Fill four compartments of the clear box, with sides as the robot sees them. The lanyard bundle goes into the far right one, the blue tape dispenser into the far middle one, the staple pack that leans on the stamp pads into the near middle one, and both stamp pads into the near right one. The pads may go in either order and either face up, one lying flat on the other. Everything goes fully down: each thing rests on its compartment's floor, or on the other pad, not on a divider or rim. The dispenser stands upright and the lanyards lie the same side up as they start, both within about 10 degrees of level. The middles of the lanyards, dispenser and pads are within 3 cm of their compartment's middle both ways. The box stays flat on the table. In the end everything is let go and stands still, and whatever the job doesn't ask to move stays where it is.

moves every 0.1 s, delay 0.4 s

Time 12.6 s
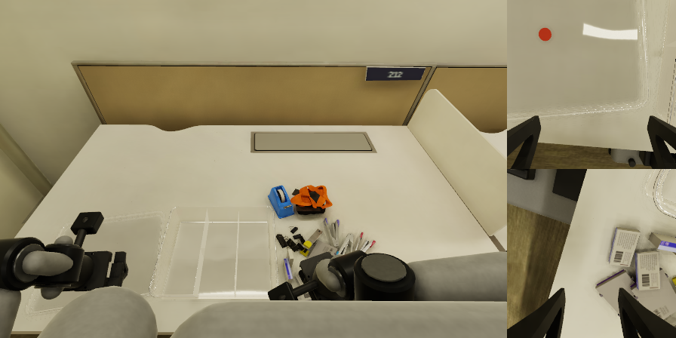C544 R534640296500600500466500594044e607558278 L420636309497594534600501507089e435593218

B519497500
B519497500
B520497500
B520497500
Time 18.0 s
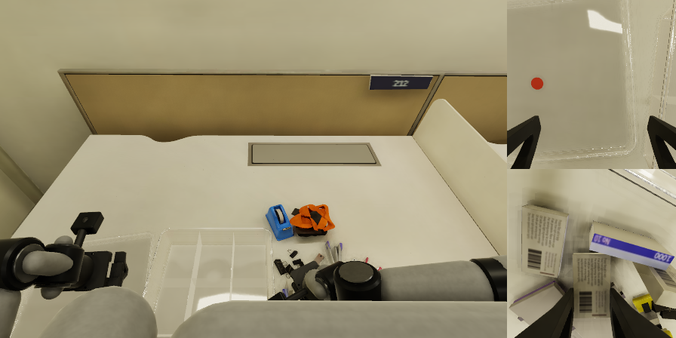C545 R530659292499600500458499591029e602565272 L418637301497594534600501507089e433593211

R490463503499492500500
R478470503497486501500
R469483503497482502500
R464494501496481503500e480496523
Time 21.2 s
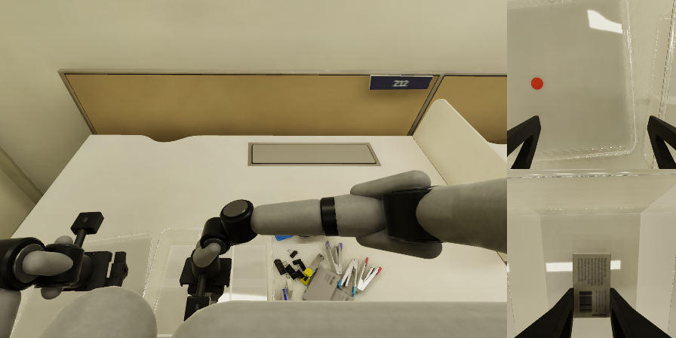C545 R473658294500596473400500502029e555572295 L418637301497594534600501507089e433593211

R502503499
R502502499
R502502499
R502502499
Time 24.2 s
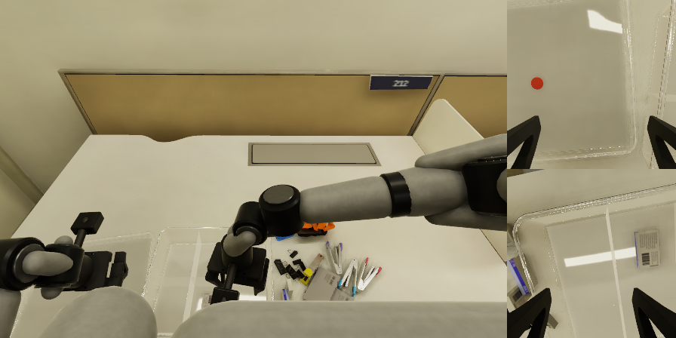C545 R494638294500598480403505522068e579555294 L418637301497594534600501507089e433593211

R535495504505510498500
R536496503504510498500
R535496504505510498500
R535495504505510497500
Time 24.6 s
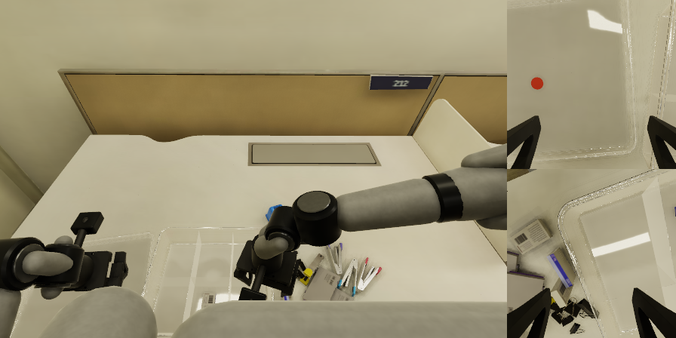C545 R507638294501599485406506534068e588550290 L418637301497594534600501507089e433593211

R532500503504509497500
R527503503504508498500
R523505502503507499500
R515502501502505500500
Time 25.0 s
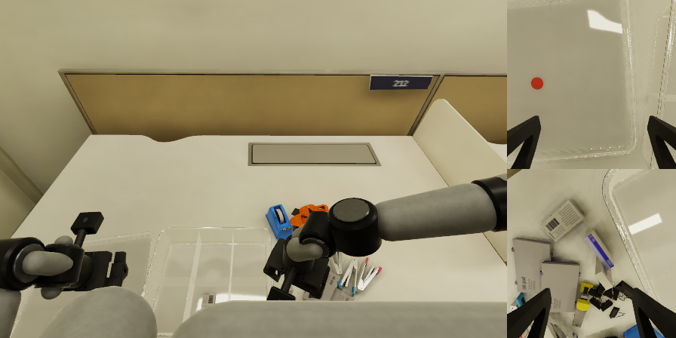C545 R522638295503599490412507547068e597544284 L418637301497594534600501507089e433593211

R506505502502503500500
R501508500
R499509499
R498508499
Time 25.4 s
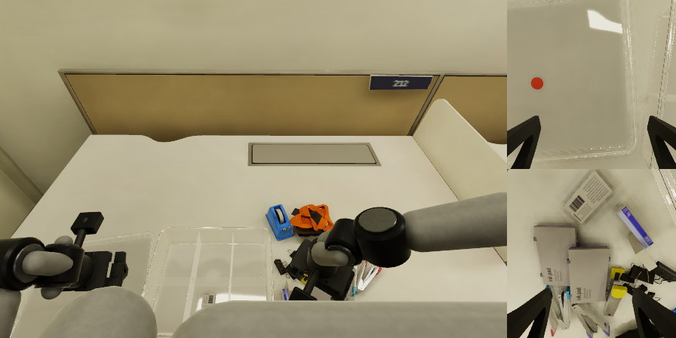C545 R534640296506600494419508558068e602540279 L418637301497594534600501507089e433593211

R495506499
R495505499
R495505499
R497506499
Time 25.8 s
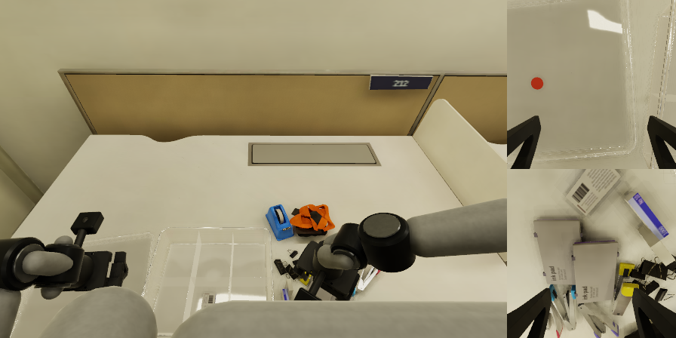C545 R536644296506600496420508559068e603541278 L418637301497594534600501507089e433593211

R496503499
R495500499
R494498499
R494498499
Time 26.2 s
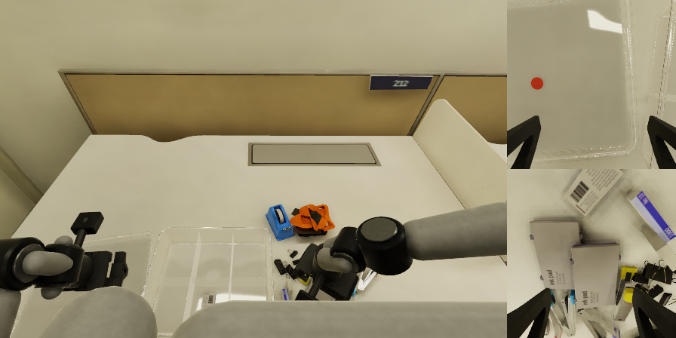C545 R536646297506600496420508559068e602543278 L418637301497594534600501507089e433593211

R496498499
R497498499
R498499499
hold
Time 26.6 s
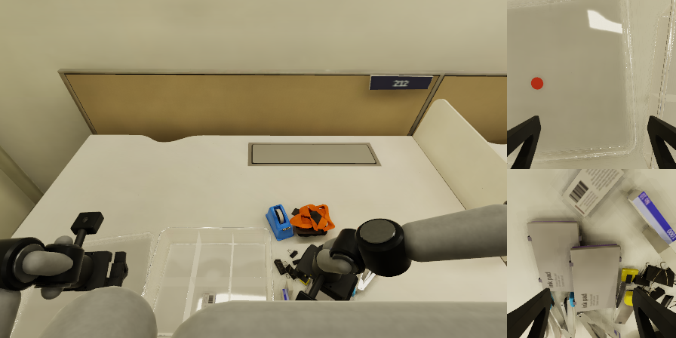C545 R536647297506600496420507559068e602544278 L418637301497594534600501507089e433593211

hold
hold
hold
R500510498502501503500
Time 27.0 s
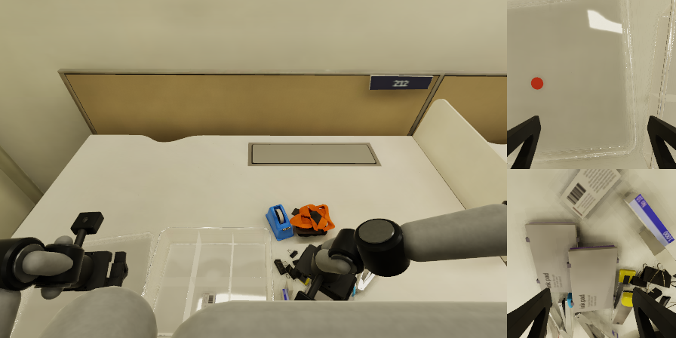C545 R535647297506600496419507559068e602544279 L418637301497594534600501507089e433593211

R499520496504500505500
R502519494503500503500
R502515497
R500512503
R500512504
R501507504
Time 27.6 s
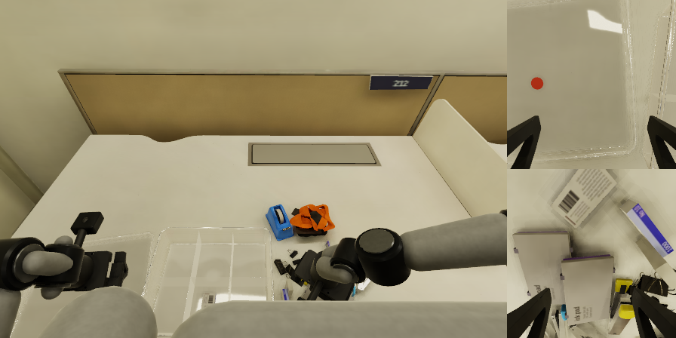C545 R535653294501600498419502558068e602547278 L418637301497594534600501507089e433593211

R500505505
R500505505
R500506503
R500506503
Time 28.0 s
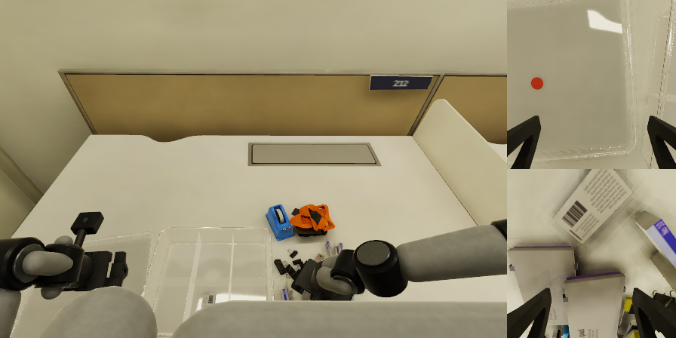C545 R535657294501600499419501558068e601550278 L418637301497594534600501507089e433593211

R500507503
R500506504
R499502503
R500501503
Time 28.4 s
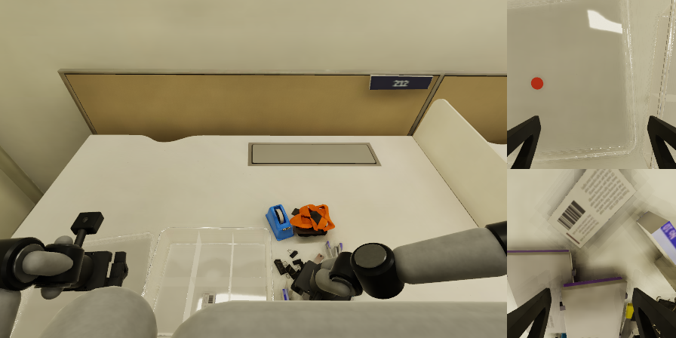C545 R535660294501600499419501559068e601552278 L418637301497594534600501507089e433593211

R500501503
R500501503
R500501503
R501501503
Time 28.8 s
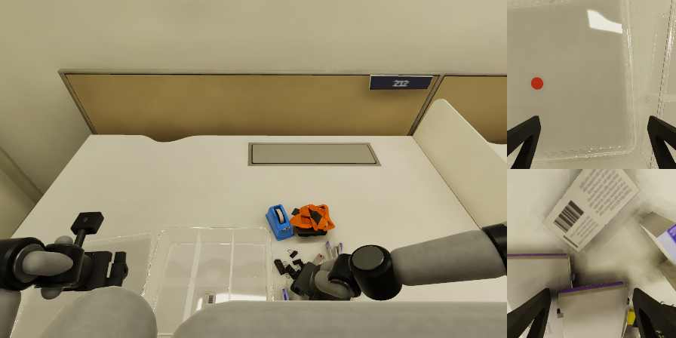C545 R535661294501600499419501559069e600553279 L418637301497594534600501507089e433593211

R500501503
R500500503
R502500504496500494495
R503499504492500489495
R501498505495500492493
R500498504
R502498504
R503498504
R502498503
R503498504
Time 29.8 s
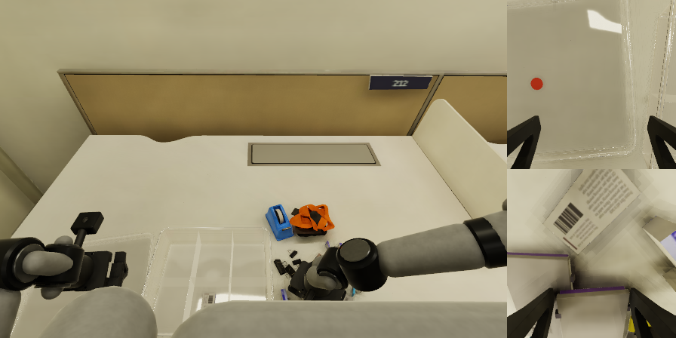C545 R535662294509599492419512558062e597555281 L418637301497594534600501507089e433593211

R502498503
R502499502
hold
hold
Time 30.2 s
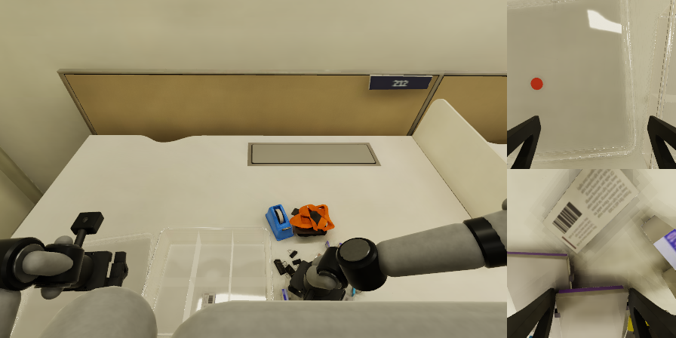C545 R535662294509599493419512558061e597555281 L418637301497594534600501507089e433593211

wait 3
R500499500500500500492
R500499500500500500492
R500499500500500500485
R500499500500500500485
R499499500500500500485
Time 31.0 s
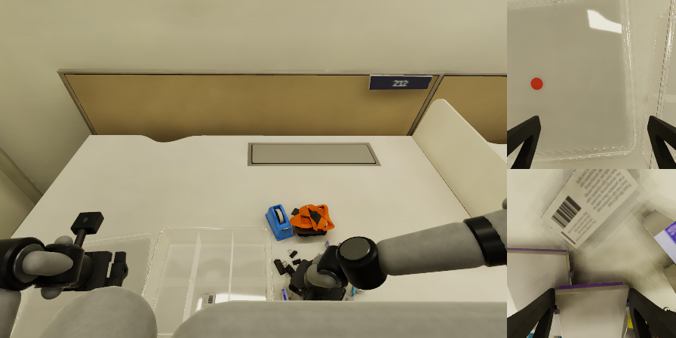C545 R535662295509599493420512558058e597554282 L418637301497594534600501507089e433593211

R500499500500500500492
R500499500500500500492
R501482499500500500492
R503464498
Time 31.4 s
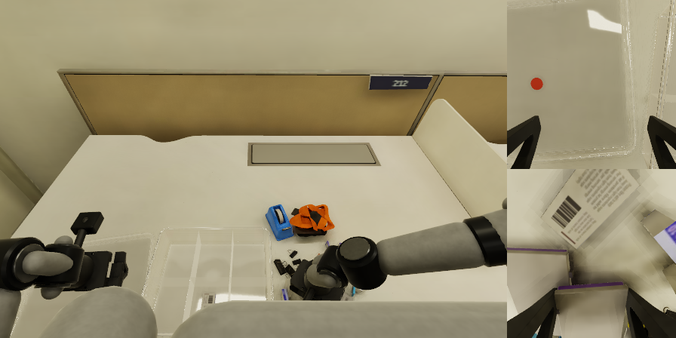C545 R535662295510599493420512558056e597554282 L418637301497594534600501507089e433593211

R504454498
R508456497
R495461491498496501490
R481464488497490503490
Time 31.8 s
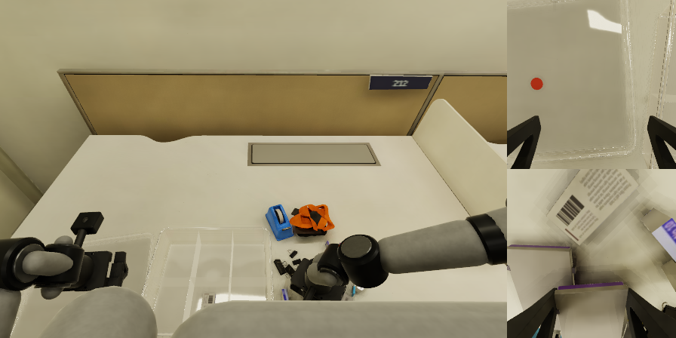C545 R534655295509599492419512557056e599550281 L418637301497594534600501507089e433593211

R470479486496486504490
R465491486495485505490
R468497488496488505490
R469499486496488505490
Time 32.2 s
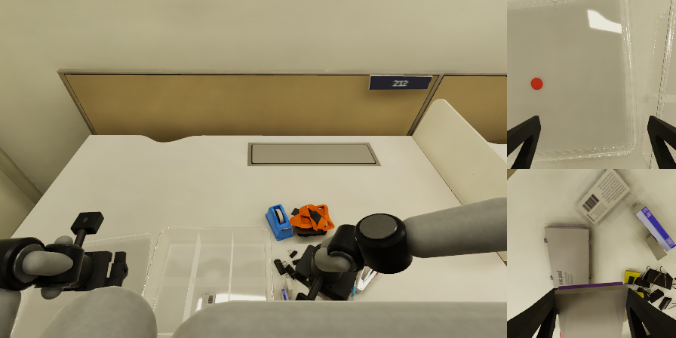C545 R533640292508599491416512553056e601541280 L418637301497594534600501507089e433593211

R467501484495486505490
R469500486495488504490
R468499486495488504490
R469500486495488505490
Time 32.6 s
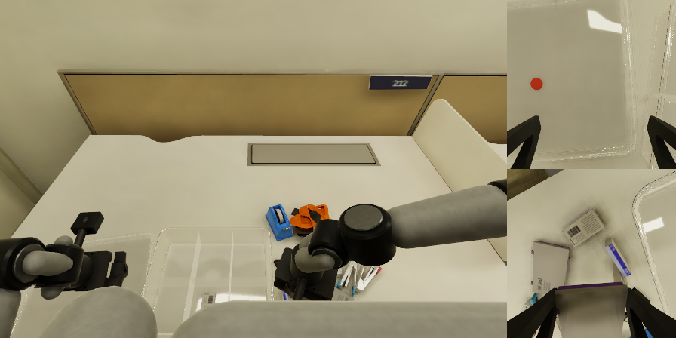C545 R523637289505599488408509539056e598541283 L418637301497594534600501507089e433593211

R469499486496488505490
R481499490497493503490
R484499492498494502490
R485500493498494502490
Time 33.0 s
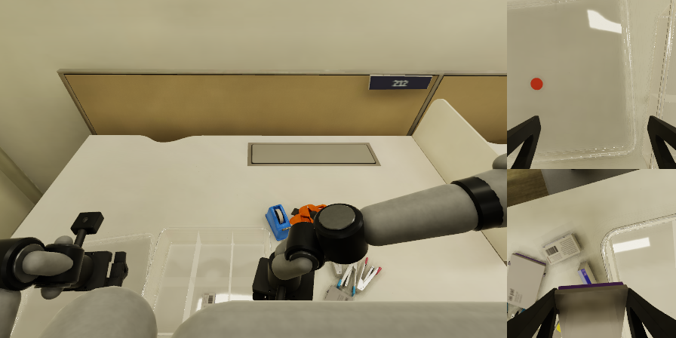C545 R511637284502598483403506522056e592546288 L418637301497594534600501507089e433593211

R484500491497494503490
R486499492497495502490
R490500493498496502490
R490499494499496502490
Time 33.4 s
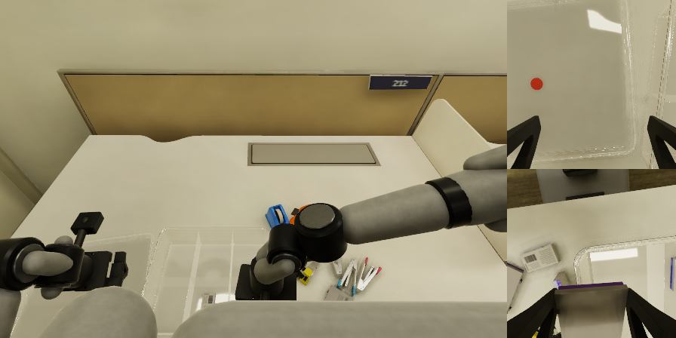C545 R503637281501598480401503511056e586550291 L418637301497594534600501507089e433593211

R491499494499496502490
R490499495499496502490
R490499494498496502490
R493500495
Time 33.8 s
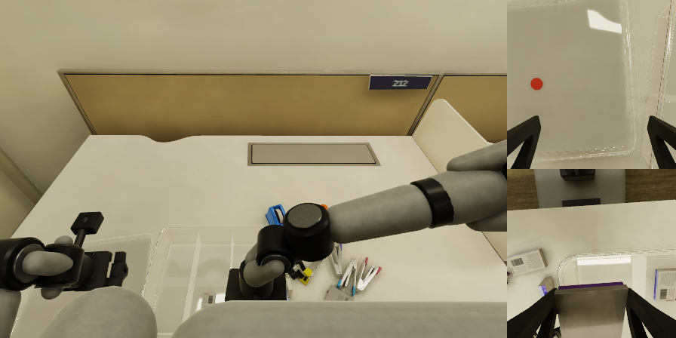C545 R499637280500597478400501505056e583552293 L418637301497594534600501507089e433593211

R496499496
R498499497
R498499497
R498499497
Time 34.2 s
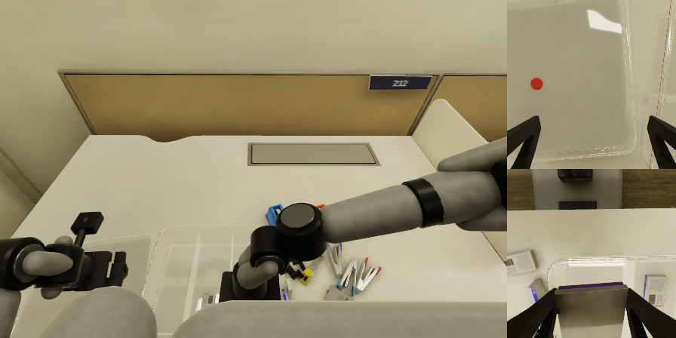C545 R496637279499597476400500501056e582553293 L418637301497594534600501507089e433593211

R498499497
R499499498
hold
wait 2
R501506502
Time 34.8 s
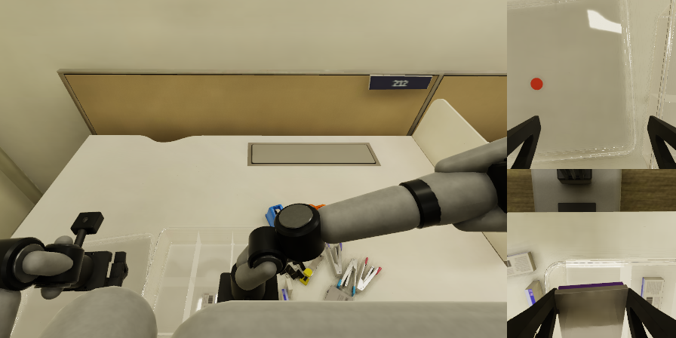C545 R496637278499597476400499501056e581554293 L418637301497594534600501507089e433593211

R501513504
R501517505
R500517504502499500490
R499517503
R499517502
R499518501502500501490
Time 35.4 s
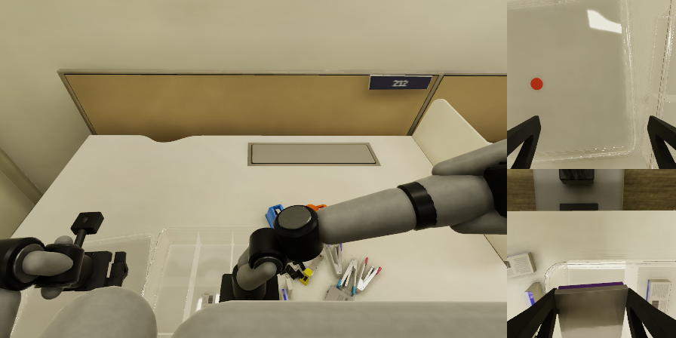C545 R497640279500597475400501501056e581555293 L418637301497594534600501507089e433593211

R499518501
R500511498
R500510500502500500490
R500511501503500500490
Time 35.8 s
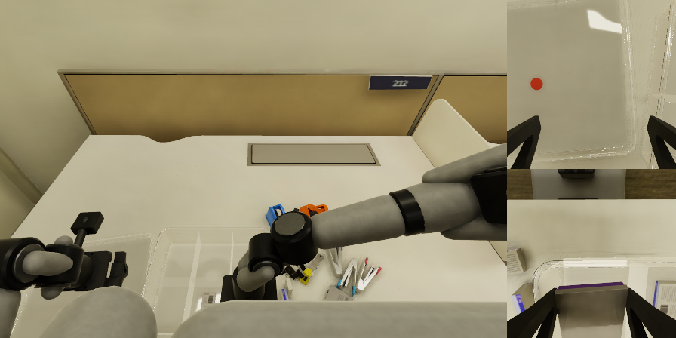C545 R497648282500598478400500500056e579559293 L418637301497594534600501507089e433593211

R499512498
R500507500502500500490
R499505501
R499506500502500501490
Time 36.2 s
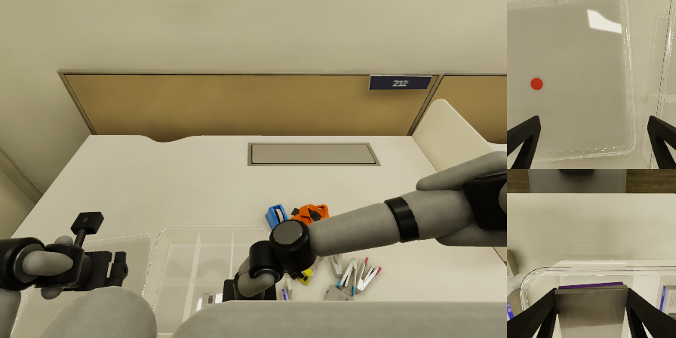C545 R497652281500598479400500500056e578561293 L418637301497594534600501507089e433593211

R500508501
R501508500502500500490
R500508500
R499504499
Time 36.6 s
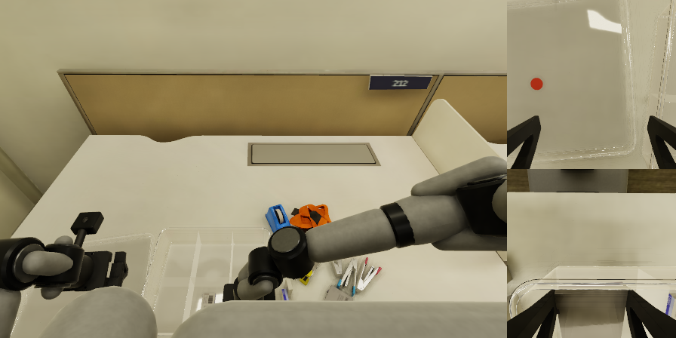C545 R496655281500598481400500500056e577563293 L418637301497594534600501507089e433593211

hold
hold
hold
R500500501502501501514
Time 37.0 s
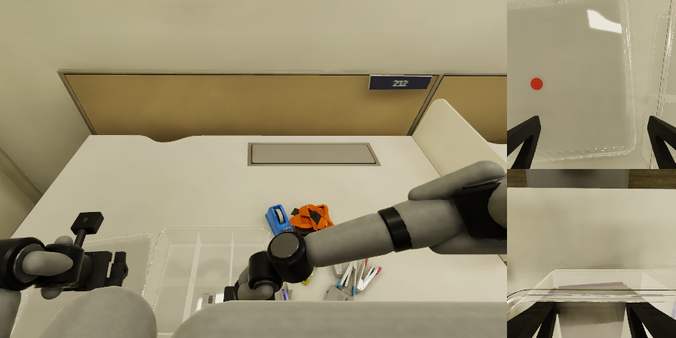C545 R497658281501598482400500499056e576564292 L418637301497594534600501507089e433593211

R500500501501500500506
hold
hold
hold
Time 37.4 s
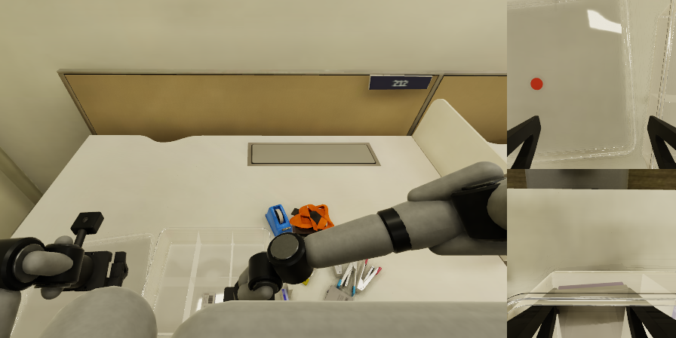C545 R496658281500599483400500500056e576564292 L418637301497594534600501507089e433593211

hold
hold
R501482502
R502464504
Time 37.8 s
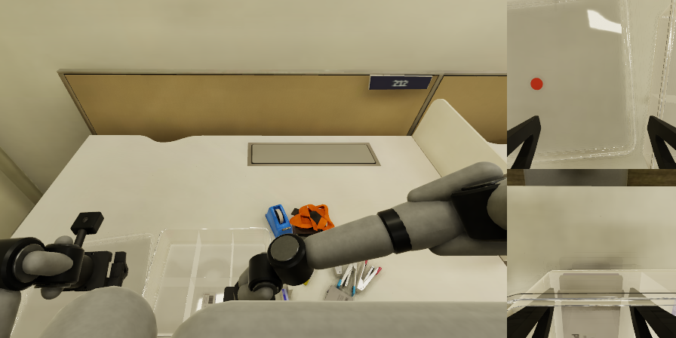C545 R496659281500599484400500500062e576563292 L418637301497594534600501507089e433593211

R505453509501501501500
R511456514502503499500
R526471512503508498514
R534482512504512498514
R534491509503511498510
R534496508503512498500
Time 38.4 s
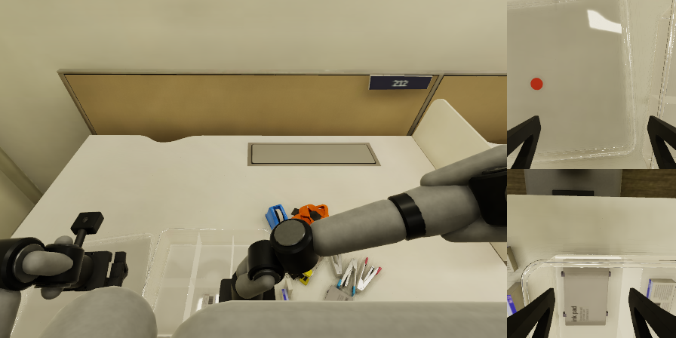C545 R497643282499598482400498499062e581556292 L418637301497594534600501507089e433593211

R535497507504513499500
R536499507504512498500
R536499508504512498500
R536498509505513499500
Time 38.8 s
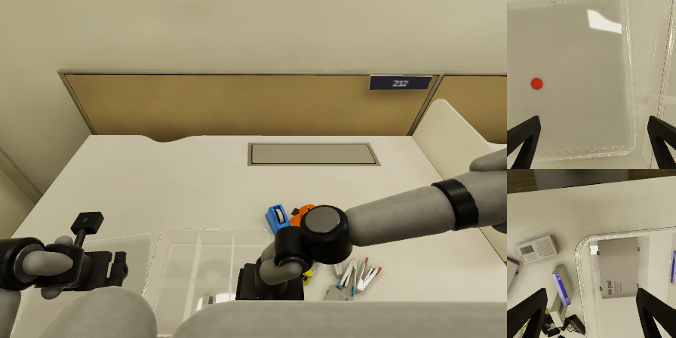C545 R507638284499599486401500512075e590548289 L418637301497594534600501507089e433593211

R535499506504512498500
R536498507504513498500
R535497508504514499500
R535498507504512498500
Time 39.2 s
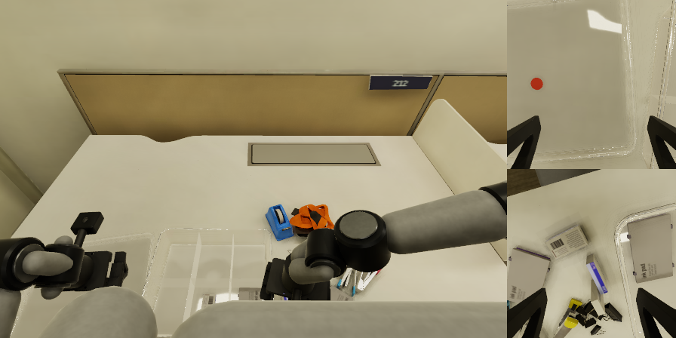C545 R521638286498600491404500529075e599541281 L418637301497594534600501507089e433593211

R533503506504511498500
R527505505504510499500
R526507505503510499500
R519505504502507499500
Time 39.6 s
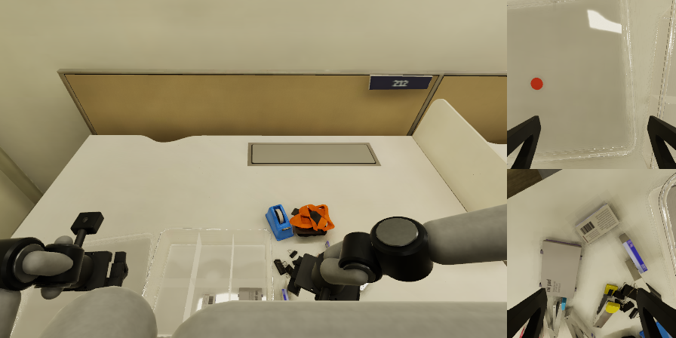C545 R533638288498600495410501543075e605536274 L418637301497594534600501507089e433593211

R513509502501504499500
R507512500
R504512499
R502509500
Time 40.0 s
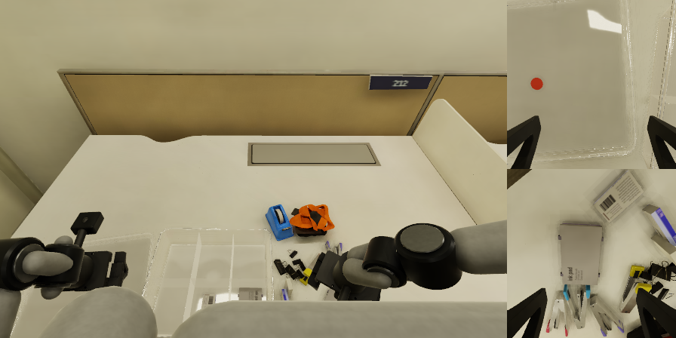C545 R542640290499600499416499554075e608533269 L418637301497594534600501507089e433593211

R500507500501501500500
R502508501
R502508500
R502508500
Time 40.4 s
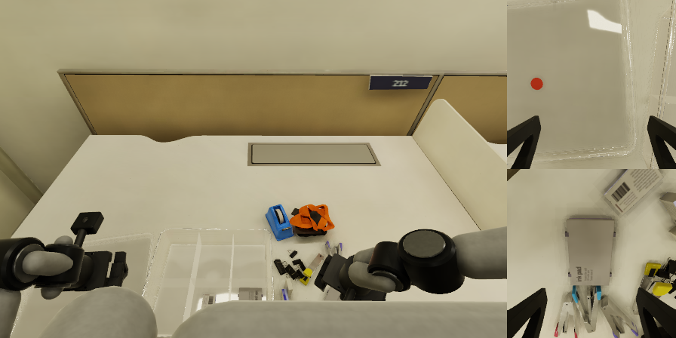C545 R545644290500600499417500556075e609535269 L418637301497594534600501507089e433593211

R501504501
hold
hold
hold
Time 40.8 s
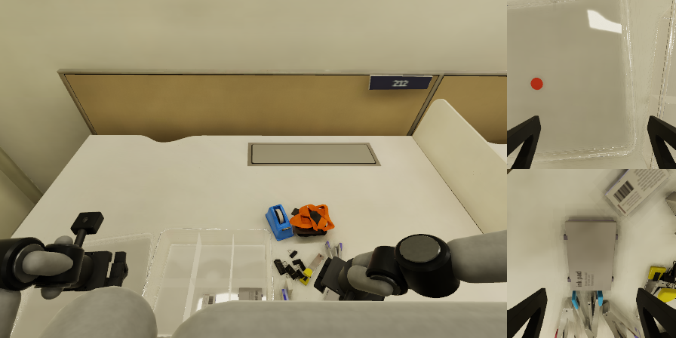C545 R546647290500600500418500557075e609537269 L418637301497594534600501507089e433593211

R500512501
R500522502500501500500
R499519499
R497513500
R498512501
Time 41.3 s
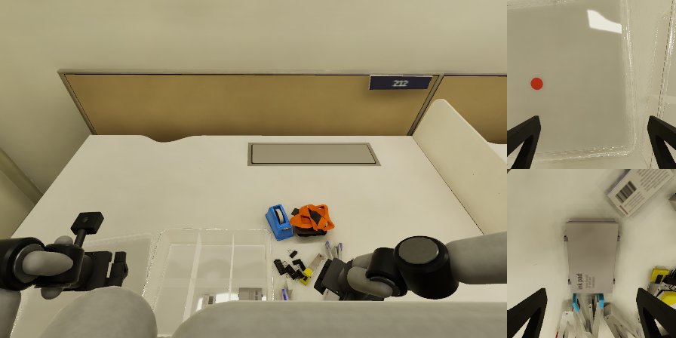C545 R546649290500600500418500557075e608538270 L418637301497594534600501507089e433593211

R500514501
R500508501
R499505502
R499505502
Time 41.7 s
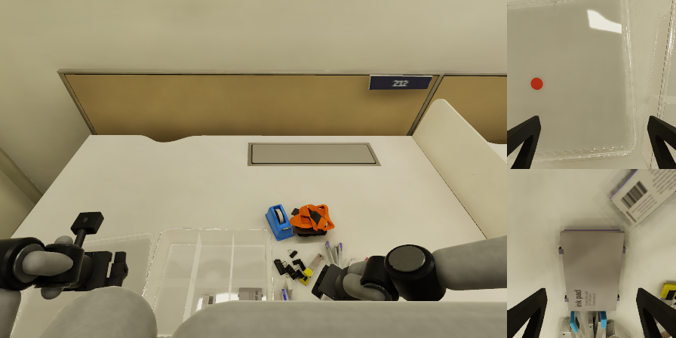C545 R546655290500600499418500557075e607543272 L418637301497594534600501507089e433593211

R500507502
R500507501
R500507502
R499506502
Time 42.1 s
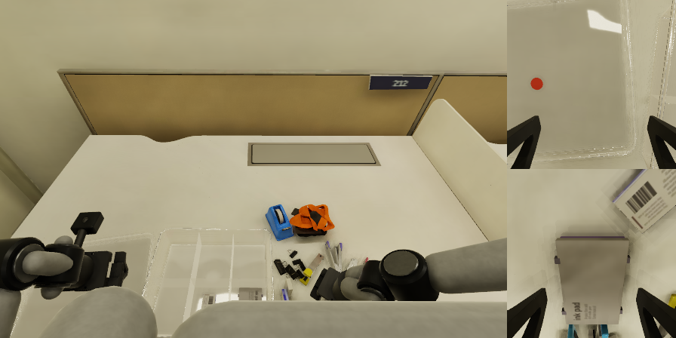C545 R546660290500600499418500557075e606546273 L418637301497594534600501507089e433593211

R499503501
hold
hold
hold
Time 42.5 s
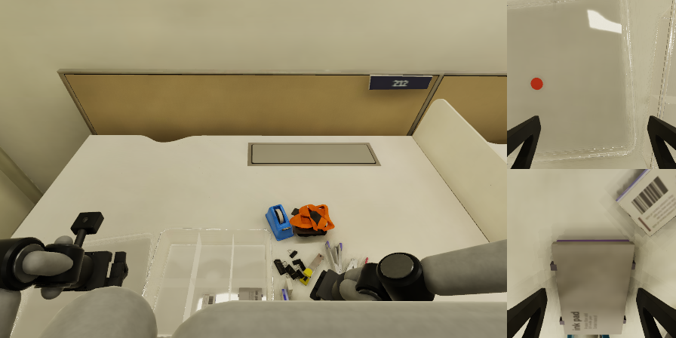C545 R546662290500600499418500557075e605548273 L418637301497594534600501507089e433593211

hold
hold
hold
hold
R500500500501500500492
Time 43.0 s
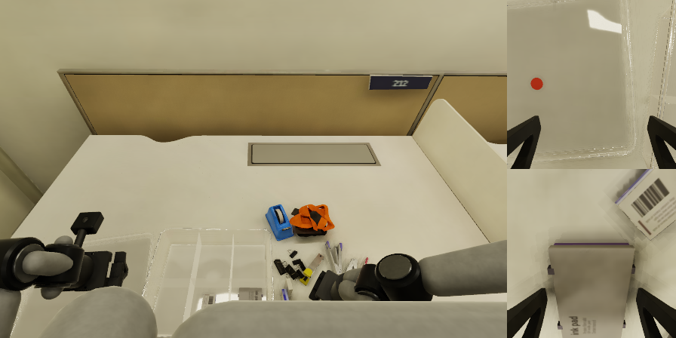C545 R545663290500600499418500557075e605549273 L418637301497594534600501507089e433593211

R500500500500500500492
R500500498500500500485
R500499498500500500485
R500499498500500500485
R500499500500500500485
R500499500500500500492
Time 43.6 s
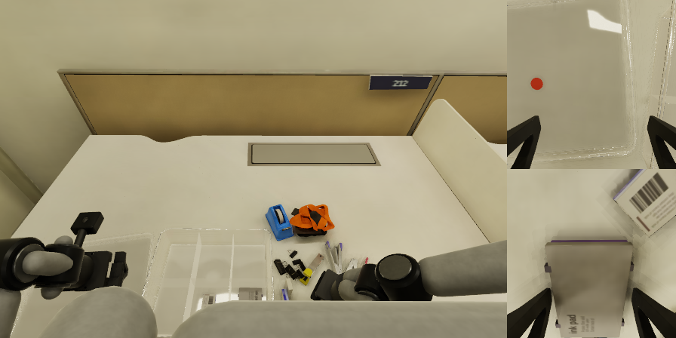C545 R546663291500600501418500557063e605549273 L418637301497594534600501507089e433593211

R500499499500500500492
R500482499500500500492
R500466500
R500454502
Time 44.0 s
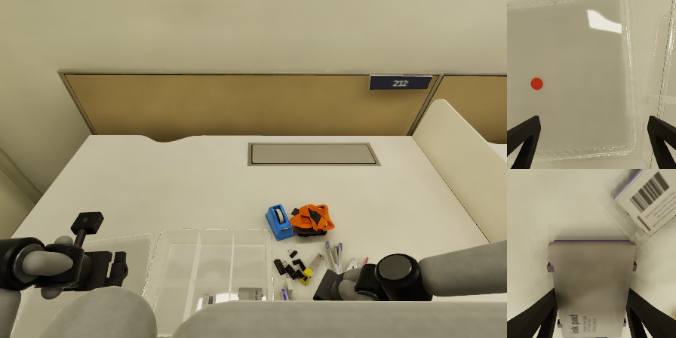C545 R546663291500600501418500557055e606548273 L418637301497594534600501507089e433593211

R504454506
R488461502498495499490
R473468498496489500490
R462481499496486502490
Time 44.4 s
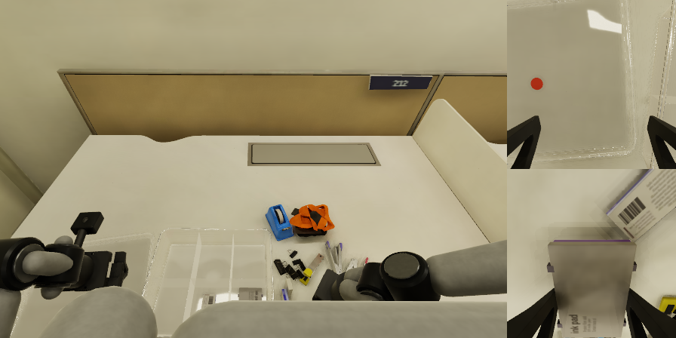C545 R544653290498600501418498557055e607543272 L418637301497594534600501507089e433593211

R458490501496485503490
R465498499496487501490
R466499497496488501490
R463500495495487501490
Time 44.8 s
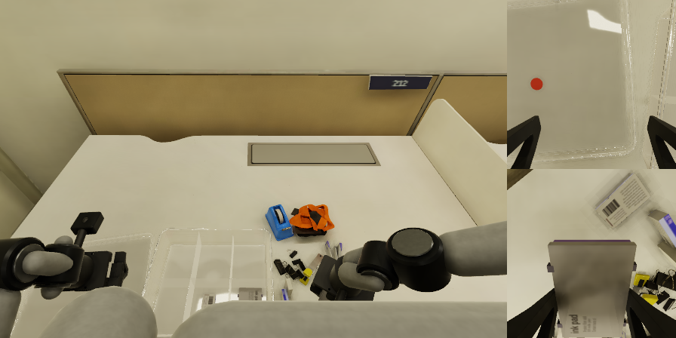C545 R538642289499600497413501550055e607537272 L418637301497594534600501507089e433593211

R464499496495487502490
R463499497495487502490
R465499496495487501490
R466499496496488501490
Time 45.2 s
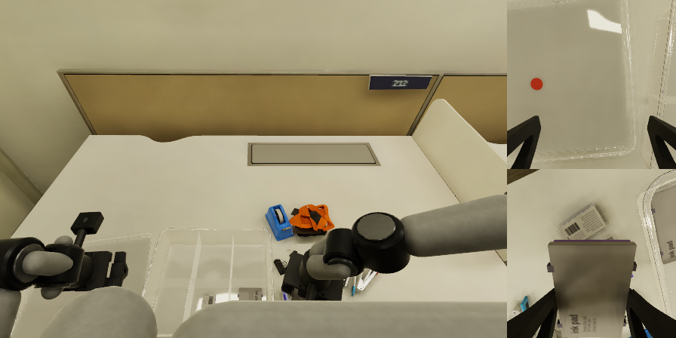C545 R522641289498600491405501532055e599542282 L418637301497594534600501507089e433593211

R477498496498492501490
R483499497498494501490
R484499498497494500490
R483499499498494500490
